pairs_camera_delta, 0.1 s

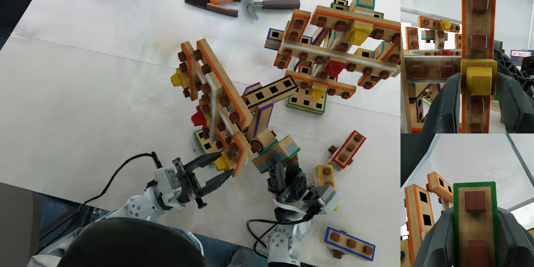R 140 30 510, -28 -84 -46, 70 -51 50, 32. L 40 53 516, 84 -51 -17, 43 83 -34, 31. Camera 687, 0 -38 -92

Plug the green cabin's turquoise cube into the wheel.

R: position x=-2 y=+2 z=+0 rotation rx=-0.1 ry=-0.3 rz=-0.1 grip=-32 | L: position x=+0 y=+0 z=+0 grip=-31
